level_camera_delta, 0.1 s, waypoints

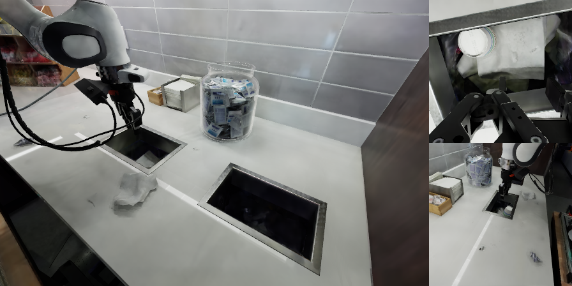R -277 336 519, 0 100 0, -73 0 69, 50. Camera 399, 2 60 80, 100 -3 0

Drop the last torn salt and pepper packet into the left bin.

R495497494499500501499
